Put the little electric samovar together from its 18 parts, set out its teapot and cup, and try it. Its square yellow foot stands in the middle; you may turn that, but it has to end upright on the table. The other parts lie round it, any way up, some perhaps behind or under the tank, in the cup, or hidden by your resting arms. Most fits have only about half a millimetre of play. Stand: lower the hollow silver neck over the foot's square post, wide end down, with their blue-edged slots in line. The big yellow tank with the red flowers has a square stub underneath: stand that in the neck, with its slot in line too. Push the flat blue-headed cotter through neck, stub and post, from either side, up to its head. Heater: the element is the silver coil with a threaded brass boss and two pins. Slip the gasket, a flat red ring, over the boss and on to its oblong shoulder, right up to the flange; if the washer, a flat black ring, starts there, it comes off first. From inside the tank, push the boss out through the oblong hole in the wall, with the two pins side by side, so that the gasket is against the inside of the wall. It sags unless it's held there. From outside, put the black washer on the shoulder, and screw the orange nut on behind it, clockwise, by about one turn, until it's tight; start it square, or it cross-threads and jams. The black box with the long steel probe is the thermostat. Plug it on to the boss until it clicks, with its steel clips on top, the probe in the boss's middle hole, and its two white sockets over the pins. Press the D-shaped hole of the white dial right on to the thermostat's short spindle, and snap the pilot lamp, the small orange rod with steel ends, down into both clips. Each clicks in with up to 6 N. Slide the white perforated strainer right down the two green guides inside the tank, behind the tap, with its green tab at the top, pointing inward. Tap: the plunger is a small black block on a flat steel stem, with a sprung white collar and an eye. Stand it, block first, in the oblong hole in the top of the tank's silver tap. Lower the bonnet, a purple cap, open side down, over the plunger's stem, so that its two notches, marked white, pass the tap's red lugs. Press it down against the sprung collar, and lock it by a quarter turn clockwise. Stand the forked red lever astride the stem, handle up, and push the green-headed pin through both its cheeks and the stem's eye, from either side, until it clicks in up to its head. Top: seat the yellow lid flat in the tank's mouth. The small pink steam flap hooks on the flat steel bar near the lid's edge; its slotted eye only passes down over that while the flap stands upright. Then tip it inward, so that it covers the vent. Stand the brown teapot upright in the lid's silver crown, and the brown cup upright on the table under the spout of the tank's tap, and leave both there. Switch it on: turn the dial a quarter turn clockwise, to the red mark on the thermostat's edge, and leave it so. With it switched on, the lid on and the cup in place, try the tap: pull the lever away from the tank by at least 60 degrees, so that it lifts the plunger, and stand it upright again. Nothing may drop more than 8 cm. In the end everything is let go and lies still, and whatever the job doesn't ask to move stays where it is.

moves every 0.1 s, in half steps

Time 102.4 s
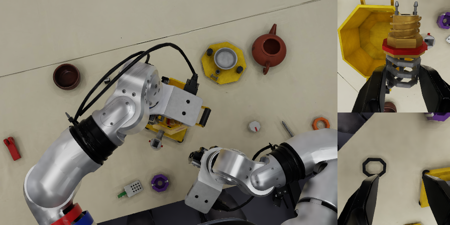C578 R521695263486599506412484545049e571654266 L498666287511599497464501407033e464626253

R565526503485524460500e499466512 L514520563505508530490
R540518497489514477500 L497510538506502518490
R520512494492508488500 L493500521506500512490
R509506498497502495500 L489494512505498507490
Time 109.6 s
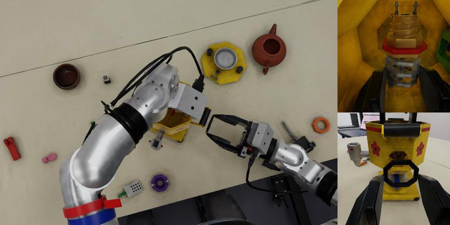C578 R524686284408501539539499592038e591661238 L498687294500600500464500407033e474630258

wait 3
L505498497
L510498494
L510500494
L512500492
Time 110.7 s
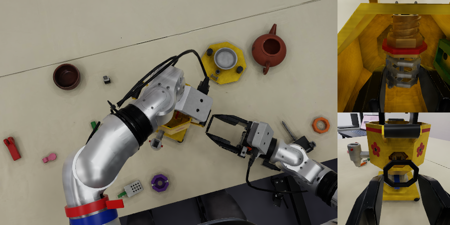C578 R524686284408501539539499592038e591661238 L500687293500600499463499407033e475629258

hold
hold
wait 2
L504500499
L507500497
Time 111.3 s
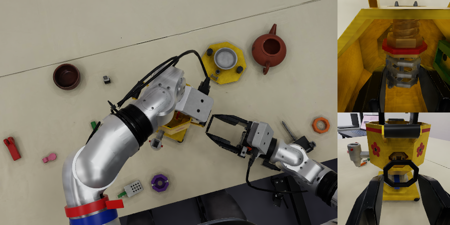C578 R524686284408501539539499592038e591661238 L501687293500600499463499407033e475629258

L509500496502500500490
L509500496
L509500496
L511500496
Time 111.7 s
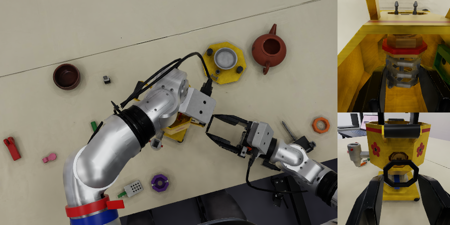C578 R524686284408501539539499592038e591661238 L502687292500600500464500407033e475629258

L513500495
L513500495
L512500494
L511500496
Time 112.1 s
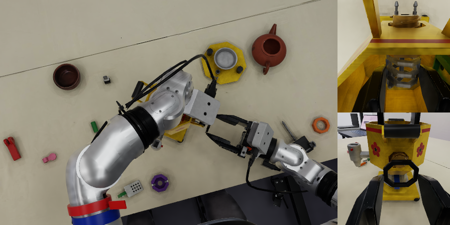C578 R524686284408501539539499592038e591661238 L504687291500600500463500407033e477629258

L512500494
L511500496
L511500496
L512502494
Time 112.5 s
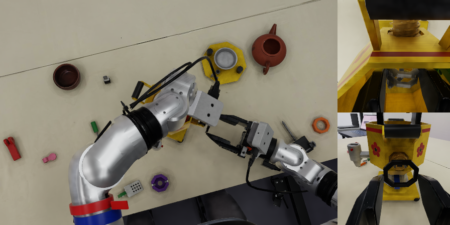C578 R524686284408501539539499592038e591661238 L505687291499600500464500407033e477629258

L513500495
L513500495
L509500498
L506500499
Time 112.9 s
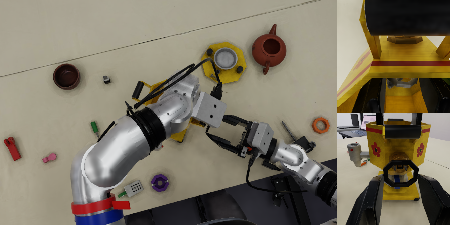C578 R524686284408501539539499592038e591661238 L507687290499600500464500407033e478629258

L506500499
L506500499
L506500499
L504500499
L504500499
L504500499
R495500503498500502490 L504500499
R490500506498498502490 L504500499
R488500506 L504500499
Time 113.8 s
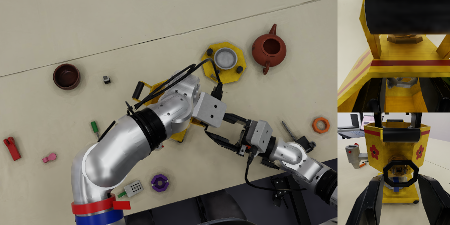C578 R523685285408500539539499592038e591662239 L507687290499600500464500407033e478629258

R487504503
R487506503
R489506504
R494506501 L504500499
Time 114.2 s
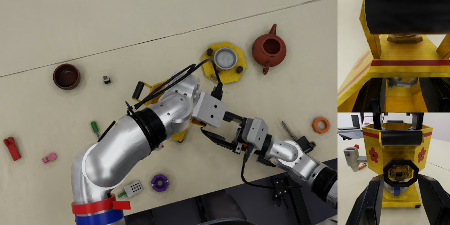C578 R521685285408500538538500592038e590663240 L507687290499600500464500407033e478629258

R496506499
R498504498
R498504498
R498504498
R498504498
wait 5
R498502500
R496502501500498500490
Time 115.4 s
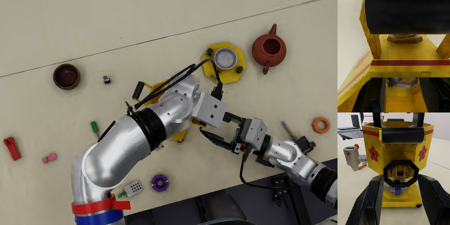C578 R520686285408501538538501592038e589663240 L507687290499600500464500407033e478629258

R491502504
R487500505
R487500503
R487500503
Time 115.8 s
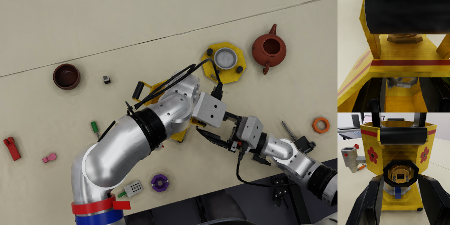C578 R519686286407501538538501593038e588664241 L507687290499600500464500407033e478629258

R491500502
R494500501
hold
hold
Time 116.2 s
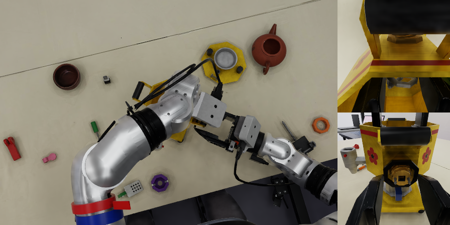C578 R518686286407501538538501593038e588665241 L507687290499600500464500407033e478629258

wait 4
R498498502
R496498501
R493500503
R491500502
R491498502
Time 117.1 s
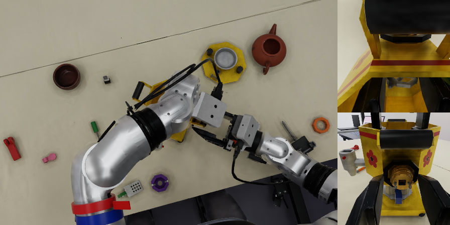C578 R516686287407500537537501593038e587665242 L507687290499600500464500407033e478629258

R493500503
R493500503
R491500502
R493500503
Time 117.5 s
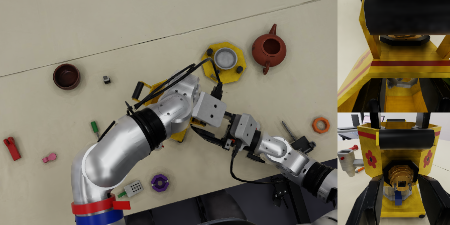C578 R516686287407501538538500593038e587665242 L507687290499600500464500407033e478629258

R500500500 L504500499
L504500499
L504500499
R502498498 L504500499
R504498499 L504500499
R504498499 L504500499
R504498499
hold
R502498498500500500514
R502498498500500500510
R500498500500500500508
hold
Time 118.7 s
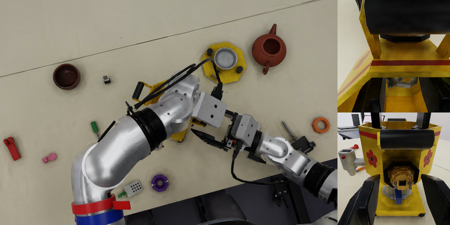C578 R516686287407501537537500593047e587665242 L507687290499600500464500407033e478629258

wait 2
R509500498
R518500494
R536498488
R547496484500500500500
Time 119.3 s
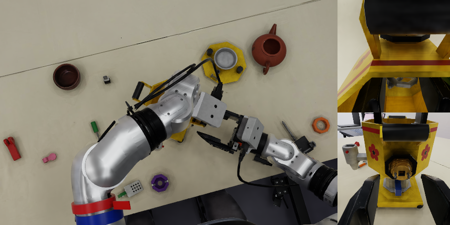C578 R521686285407503537537500593047e590662240 L507687290499600500464500407033e478629258

R563492486501496488500
R572488490500490473500
R586488499498484454500
R594490503496480444500
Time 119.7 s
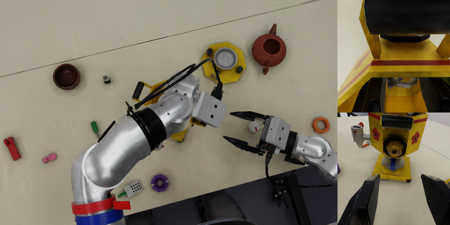C578 R535685283407524529528492596047e595648239 L507687290499600500464500407033e478629258

R599500506496480436500
R603506509495480433500
R608514512496480429500
R613516516498482428500
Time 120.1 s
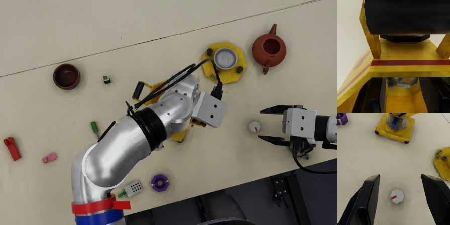C578 R552686284421560515508486599047e595632241 L507687290499600500464500407033e478629258

R618524513499480424500
R622526512497480421500
R624530512497480421500
R629530511500480420500
